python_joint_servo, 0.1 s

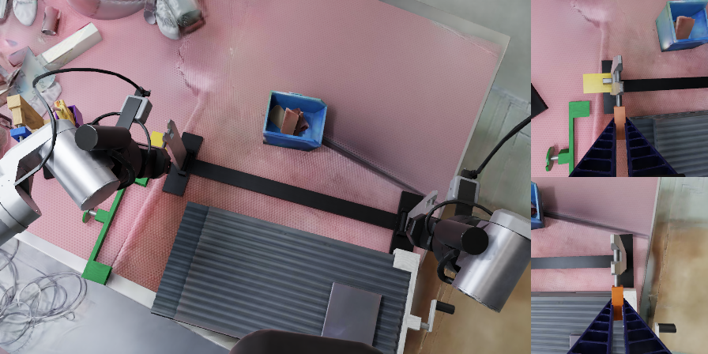R joints -87 -89 86 -128 -73 57 -13, 373 -251 190, 39 5 -92, -14 -98 -12, 13. L joints -46 78 -37 -109 73 65 53, 453 268 189, 43 -18 -88, -15 -98 12, 12. Camera 137 17 1105, 31 4 -95, 13 -99 0
right.servo_j([-1.518, -1.557, 1.496, -2.234, -1.281, 0.995, -0.223])
right.gripper.move(0.013)
left.servo_j([-0.798, 1.354, -0.641, -1.904, 1.269, 1.135, 0.931])
left.gripper.move(0.012)

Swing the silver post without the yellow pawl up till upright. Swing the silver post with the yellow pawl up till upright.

right.servo_j([-1.518, -1.565, 1.495, -2.255, -1.273, 0.996, -0.209])
right.gripper.move(0.000)
left.servo_j([-0.784, 1.369, -0.637, -1.925, 1.272, 1.129, 0.922])
left.gripper.move(0.000)
